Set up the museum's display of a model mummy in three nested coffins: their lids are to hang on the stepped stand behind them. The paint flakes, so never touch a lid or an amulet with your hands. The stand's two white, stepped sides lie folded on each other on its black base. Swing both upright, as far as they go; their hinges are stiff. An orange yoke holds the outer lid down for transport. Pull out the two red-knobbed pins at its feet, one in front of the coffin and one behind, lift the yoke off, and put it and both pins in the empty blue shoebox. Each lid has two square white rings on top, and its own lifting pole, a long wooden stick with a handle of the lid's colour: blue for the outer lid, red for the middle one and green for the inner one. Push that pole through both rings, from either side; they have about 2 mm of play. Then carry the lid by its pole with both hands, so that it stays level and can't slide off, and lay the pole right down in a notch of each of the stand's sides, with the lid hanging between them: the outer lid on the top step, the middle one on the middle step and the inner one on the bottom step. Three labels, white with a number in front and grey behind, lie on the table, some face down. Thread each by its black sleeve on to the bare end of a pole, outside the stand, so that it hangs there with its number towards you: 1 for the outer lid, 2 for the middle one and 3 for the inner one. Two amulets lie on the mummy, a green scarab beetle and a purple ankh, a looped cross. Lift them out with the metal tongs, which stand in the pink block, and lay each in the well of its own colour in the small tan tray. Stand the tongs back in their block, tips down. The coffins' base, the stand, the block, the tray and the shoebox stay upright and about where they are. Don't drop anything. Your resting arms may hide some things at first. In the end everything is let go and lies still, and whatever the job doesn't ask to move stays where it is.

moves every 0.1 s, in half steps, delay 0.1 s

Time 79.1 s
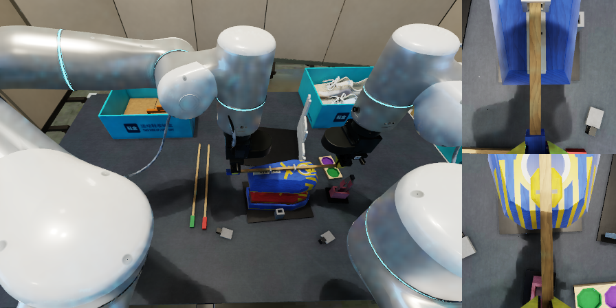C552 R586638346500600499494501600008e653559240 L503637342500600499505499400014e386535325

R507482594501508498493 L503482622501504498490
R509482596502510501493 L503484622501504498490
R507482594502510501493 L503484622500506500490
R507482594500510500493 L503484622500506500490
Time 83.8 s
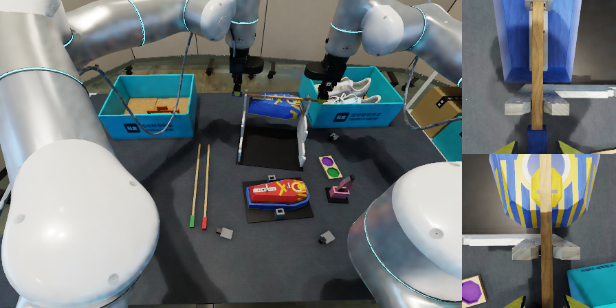C552 R591636420500600499513501599029e649558307 L507634432501600500488500401029e414542351

R487434437502496520500 L488438433500472500495
R479464387500492534500 L479466381503450500500
R482518353499490538500 L466514347500450500500
R475544352499490538500 L467542340497454500500
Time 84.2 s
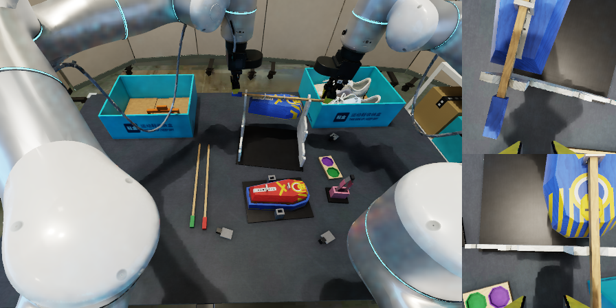C552 R589627405484599499509503600029e654561293 L504625418501600501517501401023e406538344

R467560348499488538500 L461564340496454502500
R468564351499490538500 L464570343496454502500
R468564351499492538500 L463574344496454502500
R468564351499492538500 L461574346496452502500
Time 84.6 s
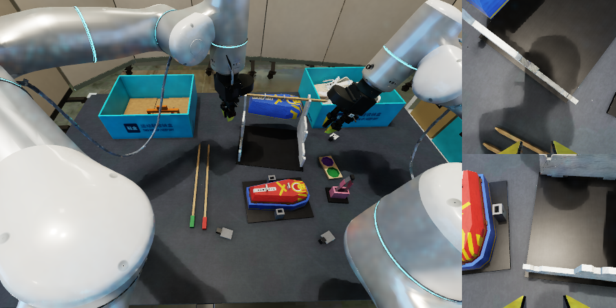C552 R585638377458591497500503600029e657581261 L497636390501600502553501415023e392537332

R469562352501492540500 L461572343496452502500e446510440
R471560354501494540500 L463572344496454502500e449512442
R475546386500496531500 L466570344496454502500
R481534417499498523500 L463570344496452502500
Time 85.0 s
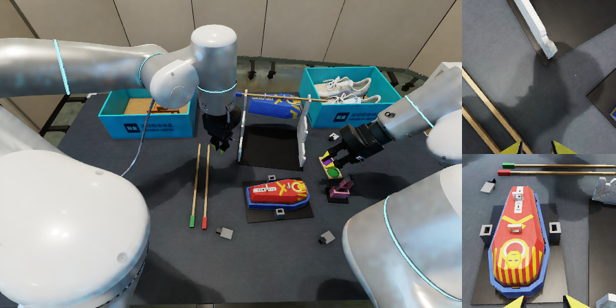C552 R580650350436577495493501600029e648595230 L490649363500600502581501442023e382538321

R489512460500500510500 L464570343496452502500
R494504485 L464570343494452501500
R497496500 L465568341496454499500e465520448
Re504482501 L464568343496452499500e462530445
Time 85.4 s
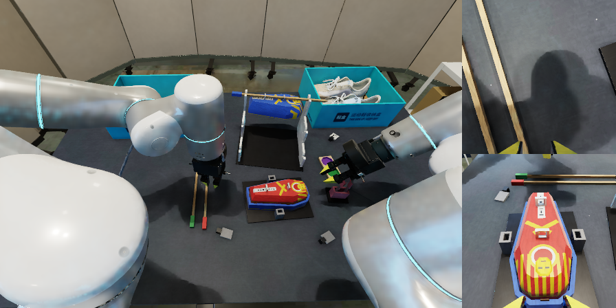C552 R578653342431572494493501600029e642597220 L483663337500600503597501477023e376539311

Re506480502 L475552370493462499500
L482536402493476499500
L491518451497488500500
L496506476e490514487
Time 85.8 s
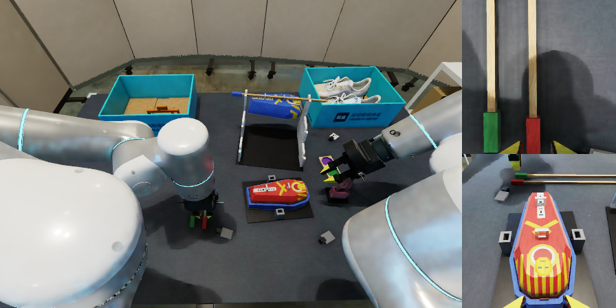C552 R578653342431572495493501600029e643596220 L478672316500600501600500501023e370543304

L501500496e492512491
hold
hold
hold
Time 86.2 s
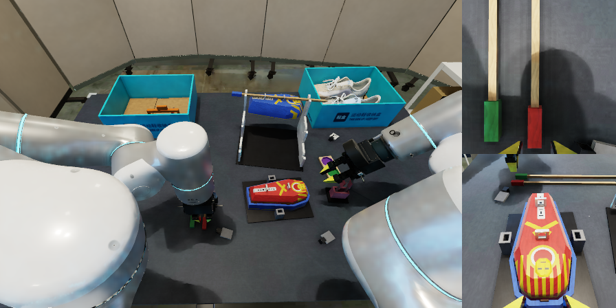C552 R578653342431572495493501600029e643595220 L478673314500600500600500502023e369545302

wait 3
L499516507
L498534512
L498548512e488562511
L499552507e485574503
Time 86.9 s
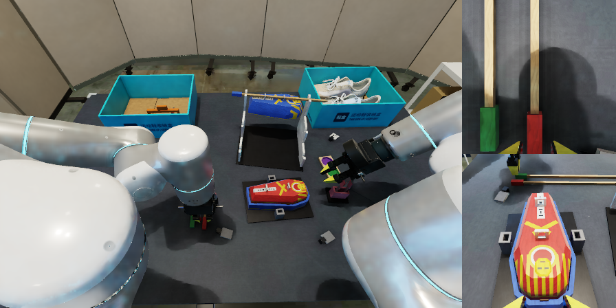C552 R578653342431572495493501600029e643595220 L478677316499600501600501501023e369549304

L502540501
L498528499
L497516500e490528490
L502506501e490524487
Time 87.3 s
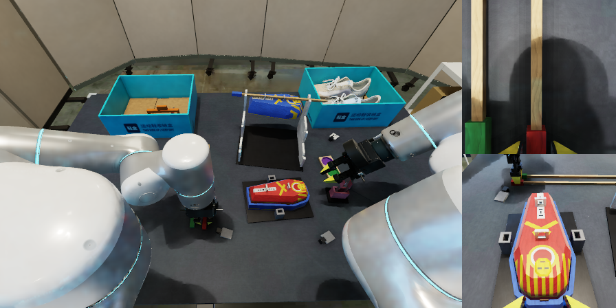C552 R578653342431572495493501600029e643595220 L478683316499600500600501501023e367558304

L502500501498498499478
L499500502500500500478
L499502502500500500488
L500502500500500500488
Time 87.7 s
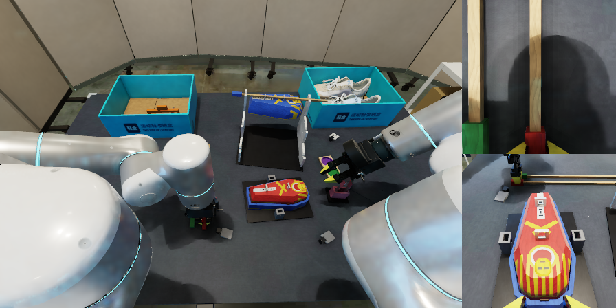C552 R578653342431572495493501600029e643595220 L478684316499600500600501501014e366559302

L500500500500500500488
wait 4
L497466500
L495430503500504500490
L464398512503530500490e492396397
L435384519503554500490e500362344
L413406524503554500490
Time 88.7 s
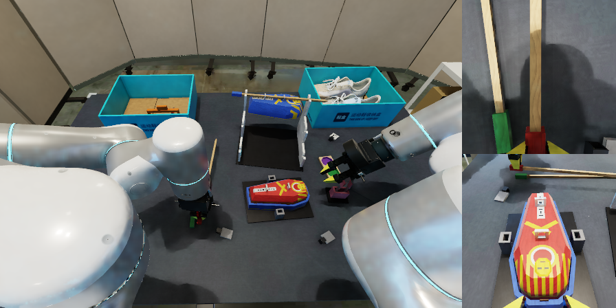C552 R578653342431572495493501600029e643595220 L473670317500600498599500483014e366547291

L407432527504556501490
L406460523504556501490
L406474523503556500490
L408488520500554500490
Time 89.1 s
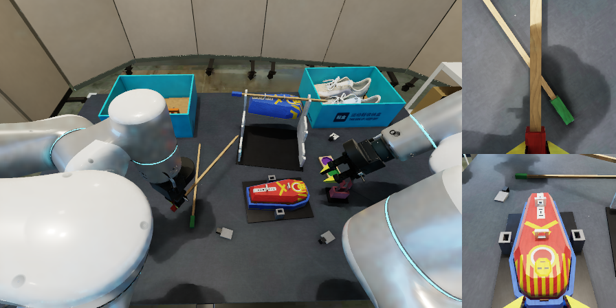C552 R578653342431572495493501600029e643595220 L456657322500600500579500439014e369529260

L403494523502554501490
L402498521502556501490
L402500521502554501490
L404504522500556500490
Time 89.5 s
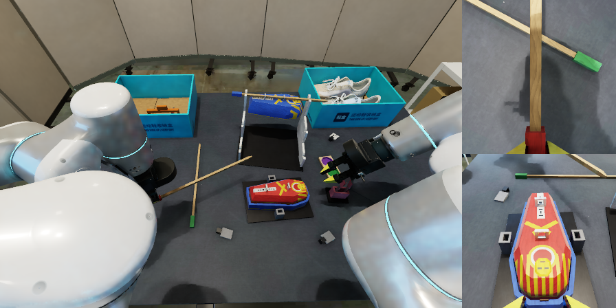C552 R578653342431572495493501600029e643595220 L438656326501600500542500409014e374527242

L403506523500556500490
L449522518502532501490e497506500
L500538513502512501490e477516541
L530534501497510500490
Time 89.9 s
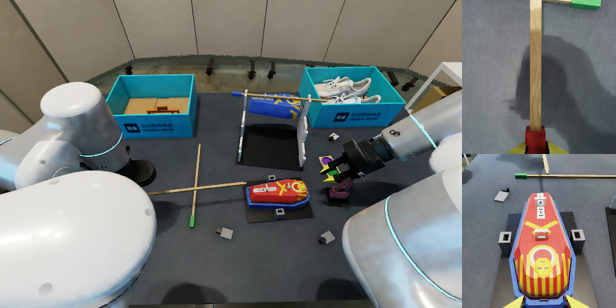C552 R578653342431572495493501600029e643595220 L425659330500600501511501401014e375528235

L533518501
L516506503
L507502501
hold
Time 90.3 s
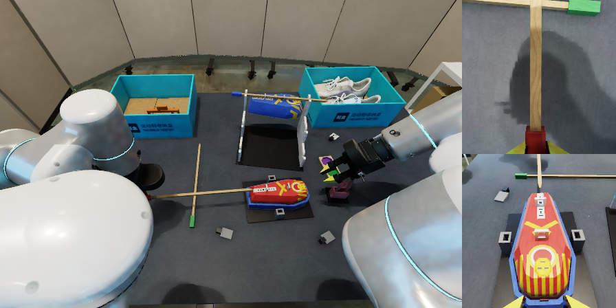C552 R578653342431572495493501600029e643595220 L429662330500600500509500400014e372531242

hold
L514500501
L524500502
L540498502
L547498503
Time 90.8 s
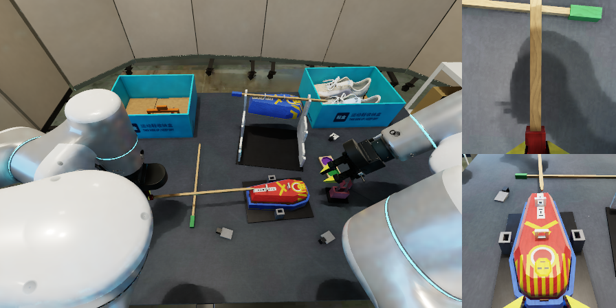C552 R578653342431572495493501600029e643595220 L432662330500600500510500400014e371531245

L541498503
L532500503
L517500501
L508500499
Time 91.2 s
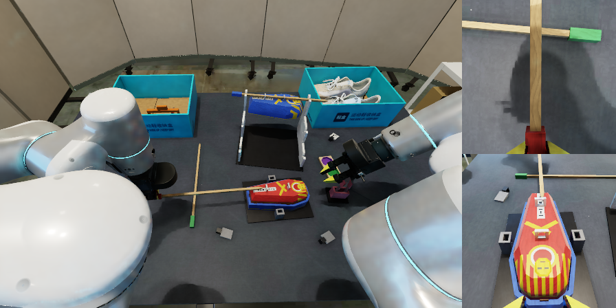C552 R578653342431572495493501600029e643595220 L438662331500600500509500400014e369531251

hold
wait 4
L503500500
L506500499
L507500501
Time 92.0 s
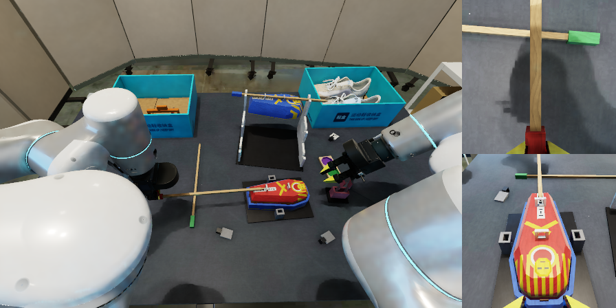C552 R578653342431572495493501600029e643595220 L439662331500600500508500400014e369531252

L504500501
L504500501
L504500501
L506500499
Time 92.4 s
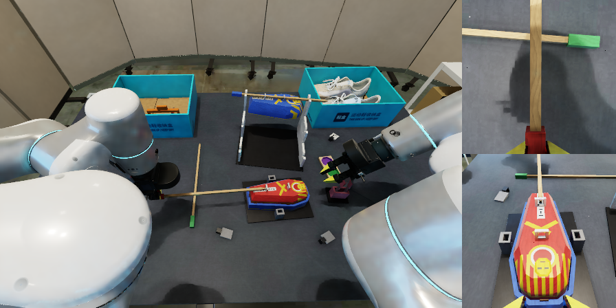C552 R578653342431572495493501600029e643595220 L440662331500600500508500400014e369531254

L506500499
L507500501
L504500501
L504500501
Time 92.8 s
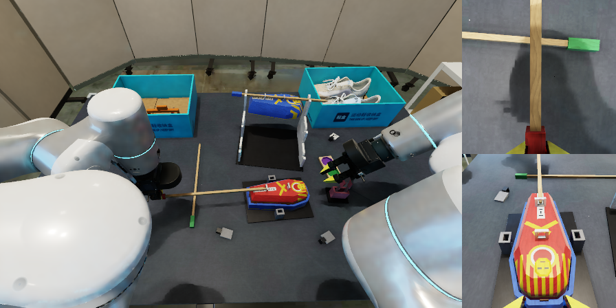C552 R578653342431572495493501600029e643595220 L441662331500600500508500400014e369532255

L506500499
L507500501
L507500501e503490513
L506500502e503488513
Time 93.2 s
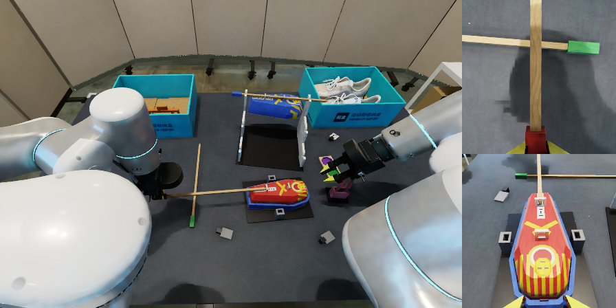C552 R578653342431572495493501600029e643595220 L443662331500600500508500400014e368532256

L503500500
L503500500
L503500500
L503500500
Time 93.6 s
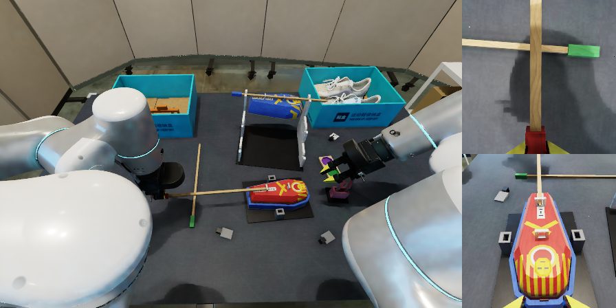C552 R578653342431572495493501600029e643595220 L444662331500600500508500400014e369531258

hold
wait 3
L516498503
L530498504
L549498504
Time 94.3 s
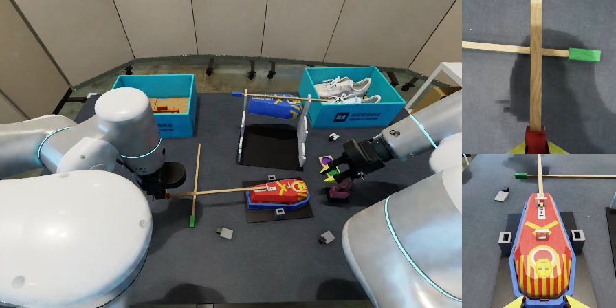C552 R578653342431572495493501600029e643595220 L445662332500600500509500400014e368531261

L560498506
L562498507
L559500507
L547500506
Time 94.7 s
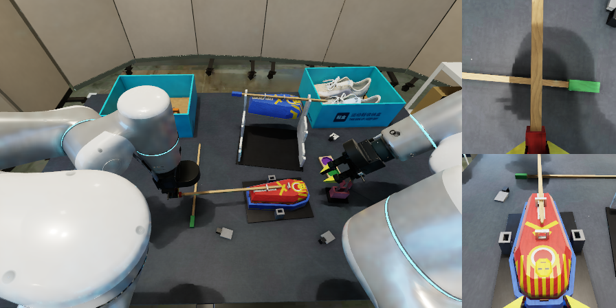C552 R578653342431572495493501600029e643595220 L456662333500600500510500400014e368532274

L536500504
L522500502
L516500503
L507500504
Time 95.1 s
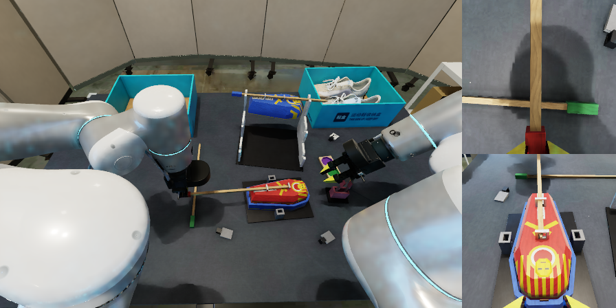C552 R578653342431572495493501600029e643595220 L462662333500600500508500400014e368534283

hold
hold
hold
L516500503
L533500504
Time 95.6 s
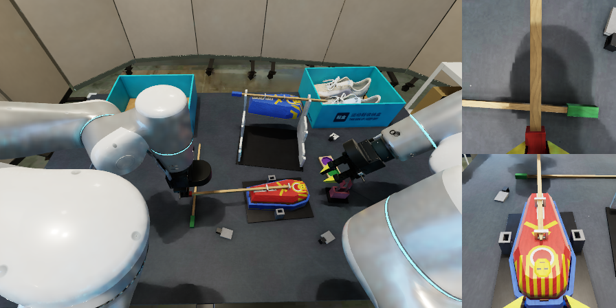C552 R578653342431572495493501600029e643595220 L463662333500600500509500400014e369534285

R503502500501500493500 L555500506
R506504499503500484500 L568500509
R507502498503498474500e513456506 L575500510
R507502498501498470500e515446510 L575500510
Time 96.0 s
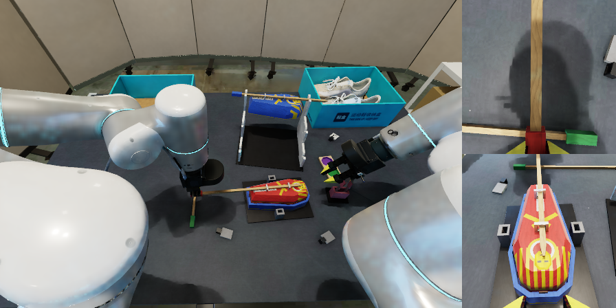C552 R579654343437577496494501600029e644593221 L474662334500600500510500400014e371537299

R507502498503498468500 L575500510
R504504495503496468500 L575498510
R505502497503496468500 L575498510
R506502499503498468500 L575500510
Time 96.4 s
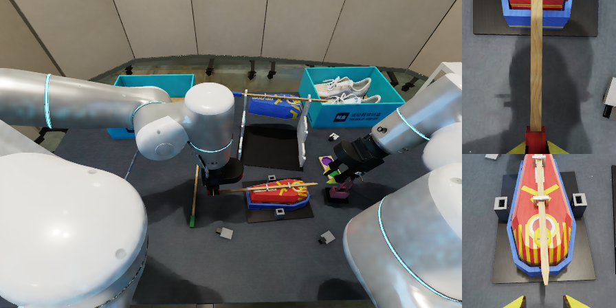C552 R582655342456590496494501600029e646583223 L488662335500600500509500400014e379540317

R507502501504498467500e515442526 L569500511
R507500501504496467500e516434531 L562500510
R511512493503496456500 L543500507
R515524494505496444500 L529500506
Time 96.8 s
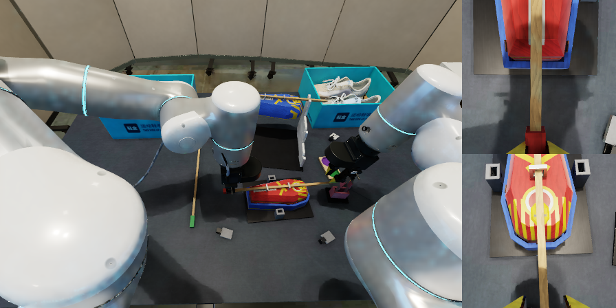C552 R586656343480598499495500600029e650573229 L500662336500600500509500400014e388543331

R499528494501494464500 L513500503
R487530494499492489500e512486536 L505500504
R497530495e503494513
R501524496
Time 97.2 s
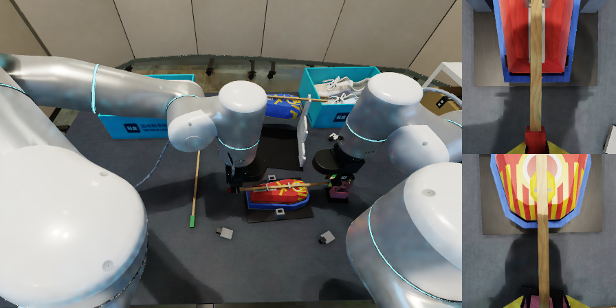C552 R587661343500600500492500600029e653567238 L503662337500600500508500400014e390544334

R501512498
R500504500
R499502502502502501471
R499502502502502501471
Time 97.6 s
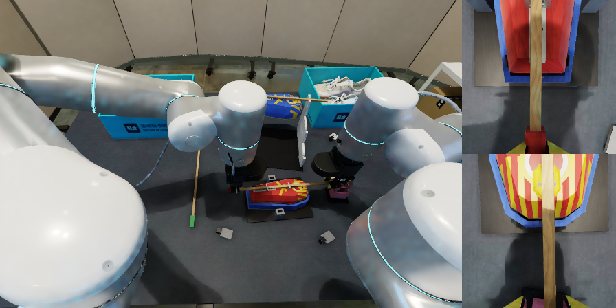C552 R587663343501600500493500600022e653567239 L503662337500600500508500400014e390544334

R501502498500500500484
R501500498500500500493
R501500498500500500493
R501500498500500500493
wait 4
R500494500 L500494500
R500488500 L500490500
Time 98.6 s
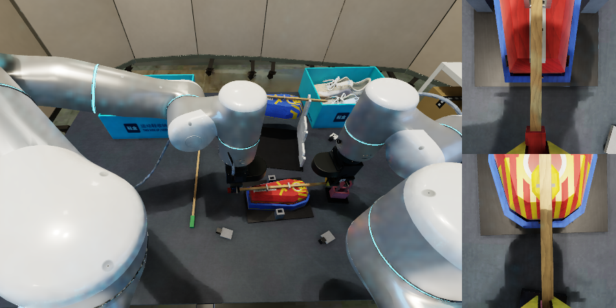C552 R587664342500600500493500600008e653567238 L503662337500600500508500400014e390544334

R500464500 L500466500
R499444502 L498446499
R500430513e493438505 L500430513
R500426518501502498493e494434513 L499426523
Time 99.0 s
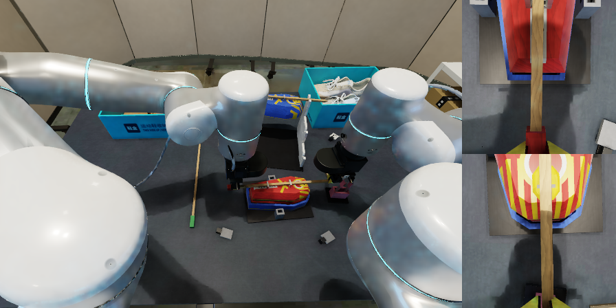C552 R587656342499600499493501600007e653562239 L502655337500600499508499400014e388543331

R501450545503508497493 L499450567503508497490
R499476570503512497493 L497476604504514498490
R495490581500512500493 L493492624502510501490
R497494586500512500493 L495494625500510500490
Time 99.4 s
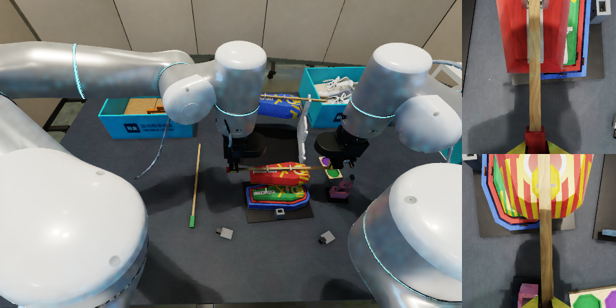C552 R586648350501600499500501600007e654555248 L502647350500600500500500400014e386541329

R497496586502514501493 L496498627500510500490e515516526
R495496584502514501493 L495498625500510500490
R498496584500512500493 L497500620500508500490
R499494585501510498493 L498500615500506500490
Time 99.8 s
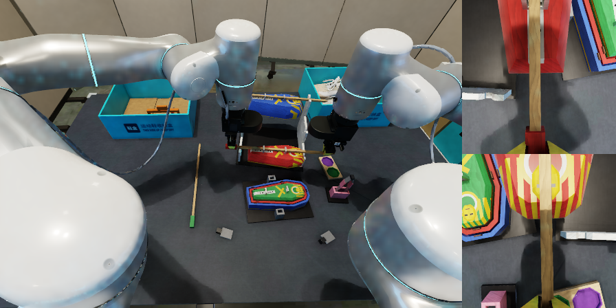C552 R585648366500600499510501600007e656556265 L501646374501600500490500401014e390543333

R505496585501506498493 L503502603
R508498584 L506502593
R512500585 L508502587
R512500585 L507502586
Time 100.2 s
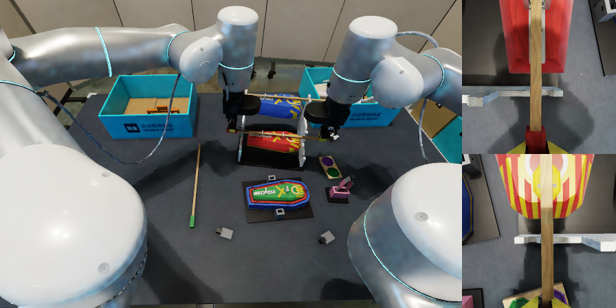C552 R586648381501600500513500599007e656557280 L502646393501600499487500401014e395545339

R513506578 L507510579
R511514571 L507516570
R507518542 L501520543
R502520517 L497522519
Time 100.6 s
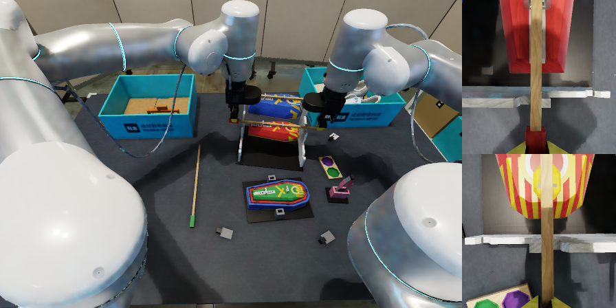C552 R588649395501600500513500599007e655559290 L504648407501600500487500401014e401547345

R500512503 L497516503
R500506500 L496508499
L496502502
L496502502
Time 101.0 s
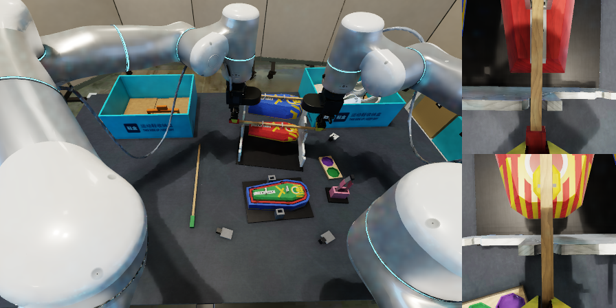C552 R588651396501600500513500599007e654560292 L504650408501600500488500401014e403547346

L496502502
L497502500
L497502500
hold
R502506501 L497508500
R502512501 L497516500
R500516500 L497520500
R500516500 L497520500
R500512500 L497516500
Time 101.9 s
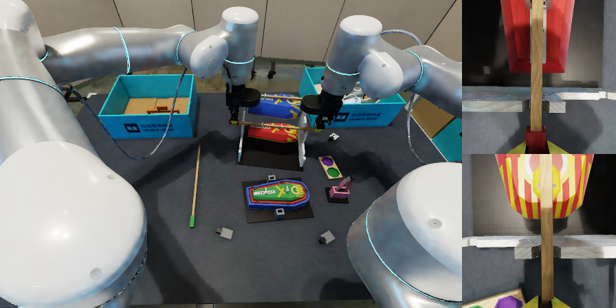C552 R588654396501600500513500599007e655561292 L504652408501600500488500401014e403548346

R501510498 L497512500
R503504500 L499508502
L499504502
R502500501500502500523 L497502500502500501518
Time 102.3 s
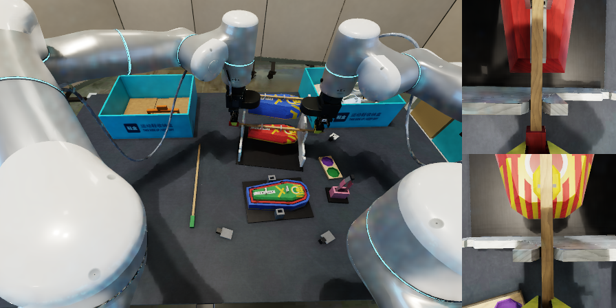C552 R588655396501600500513500599007e655562293 L504654408501600500488500401014e403548346

R500500500500502500523 L497502500502500501518
R500500500500500500517 L500500497500500500514
hold
hold
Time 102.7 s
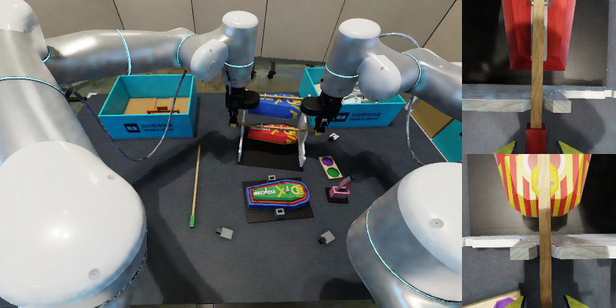C552 R588655396501600500514500599029e655562293 L503654408500600500488500401030e403548346

hold
hold
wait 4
R499464492499500504500 L498468496
R497428485499498507500 L498438490500496500500
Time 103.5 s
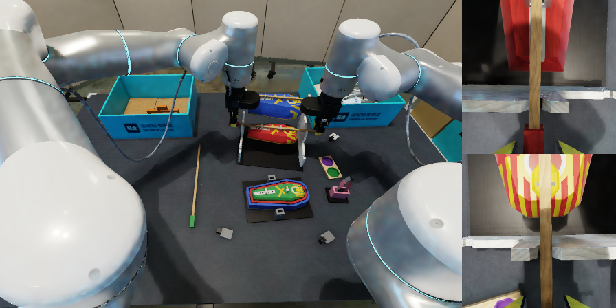C552 R588655395500600499513501599029e655563290 L503654408500600500488500401030e402548346

R491442435501492530500 L482446446501468498500
R478480383502486551500 L464474400501446498500
R480528343497490560500 L448504366499444502500
R475544339497490560500 L448514359499442502500
